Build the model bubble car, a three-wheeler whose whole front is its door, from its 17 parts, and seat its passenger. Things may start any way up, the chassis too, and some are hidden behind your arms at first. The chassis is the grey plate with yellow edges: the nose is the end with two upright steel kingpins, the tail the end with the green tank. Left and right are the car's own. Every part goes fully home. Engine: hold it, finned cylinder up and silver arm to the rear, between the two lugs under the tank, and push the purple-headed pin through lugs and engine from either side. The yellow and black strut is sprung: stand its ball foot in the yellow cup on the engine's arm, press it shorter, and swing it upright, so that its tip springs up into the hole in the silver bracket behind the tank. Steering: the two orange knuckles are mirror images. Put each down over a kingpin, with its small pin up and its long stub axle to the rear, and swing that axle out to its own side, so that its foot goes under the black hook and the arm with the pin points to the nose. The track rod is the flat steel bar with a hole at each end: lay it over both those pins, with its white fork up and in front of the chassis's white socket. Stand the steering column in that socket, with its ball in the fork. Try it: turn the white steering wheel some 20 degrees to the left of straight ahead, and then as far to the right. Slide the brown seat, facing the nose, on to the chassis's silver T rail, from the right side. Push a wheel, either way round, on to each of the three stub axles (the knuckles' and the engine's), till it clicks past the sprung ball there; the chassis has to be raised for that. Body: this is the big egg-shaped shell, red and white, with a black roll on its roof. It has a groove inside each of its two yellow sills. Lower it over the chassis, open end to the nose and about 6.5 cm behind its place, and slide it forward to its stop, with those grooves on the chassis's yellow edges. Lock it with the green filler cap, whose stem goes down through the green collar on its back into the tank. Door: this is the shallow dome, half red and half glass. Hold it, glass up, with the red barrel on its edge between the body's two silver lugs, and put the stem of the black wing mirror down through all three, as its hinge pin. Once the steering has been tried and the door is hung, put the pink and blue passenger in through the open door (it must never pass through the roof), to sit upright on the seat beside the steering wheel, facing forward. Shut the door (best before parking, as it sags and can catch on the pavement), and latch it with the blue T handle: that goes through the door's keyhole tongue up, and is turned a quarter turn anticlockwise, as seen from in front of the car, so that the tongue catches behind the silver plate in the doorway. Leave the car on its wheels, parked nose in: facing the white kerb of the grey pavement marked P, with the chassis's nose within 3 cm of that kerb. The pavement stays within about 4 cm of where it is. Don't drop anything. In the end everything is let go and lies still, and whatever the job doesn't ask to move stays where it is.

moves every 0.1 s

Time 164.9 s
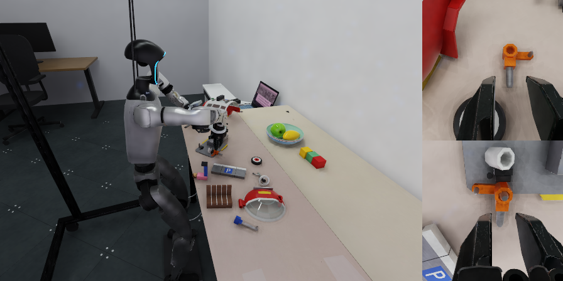C532 R511641451496600502555500583019e495579410 L493641518574560469461500408026e431579528

hold
hold
hold
hold
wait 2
L505505497
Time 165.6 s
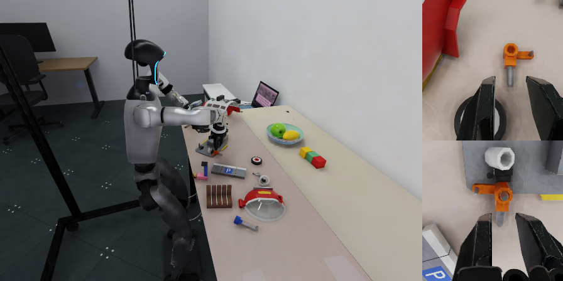C532 R511641451496600502555500583019e495579410 L493641518574560469461500408026e431579528

L510509495
L509509496
L508507499
L508507499
L509507497
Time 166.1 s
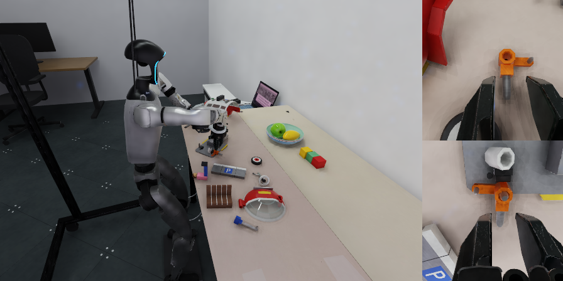C532 R511641451496600502555500583019e495579410 L496644515573560468461500408026e435582529

L508506499
L506504500
L506503500
L507504499
L508504498
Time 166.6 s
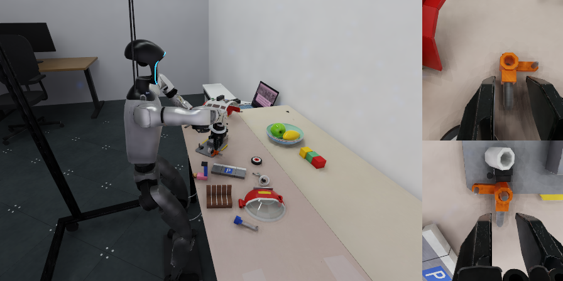C532 R511641451496600502555500583019e495579410 L499647514573561469461500408026e437584529

L506502499
L504500501500500499474
L503499501500500499474
L503498500500500499487
L502498499500500499489
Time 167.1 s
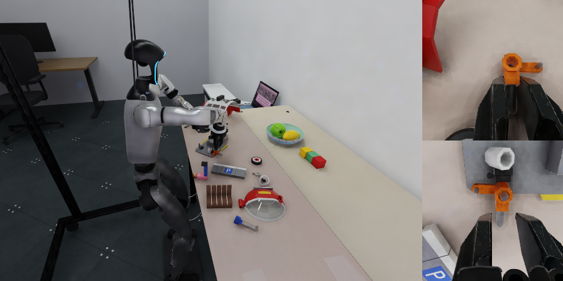C532 R511641451496600502555500583019e495579410 L499647514573561469461500408011e438585529

L502498499500500499489
L502499500500500499489
hold
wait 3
R495497499503501502540 L500489500
R491495497506501504540 L499478500
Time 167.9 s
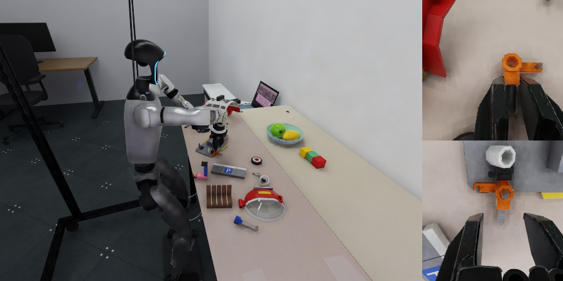C532 R511640450495600504557500583042e494579408 L500645515574560470461501408011e438584529

R483489494511501506540 L498475489499508501490
R477485493515500508529 L498479475497516502490
R471478492518498507517 L496484468497521503490
R467474492519496506506 L492486469499522502490
R475482497513496504500 L493492480500515502490
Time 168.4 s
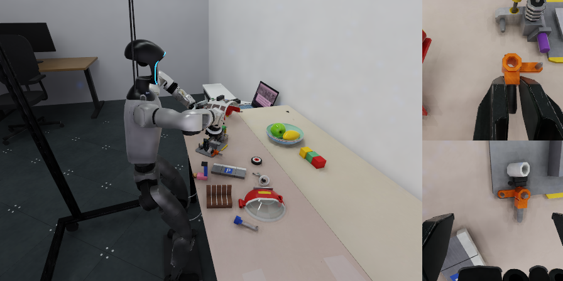C532 R503631445489596525560486579081e488575394 L499636505565559452442497419011e436580529

R473484497511495503500 L493493483501514501490
R472481493510496501500 L492492483501515501490
R472480489510497500500 L492492483501515501490
R468481491508495499500 L492493483502515501490
R465481491507494498500 L491493482502516501490
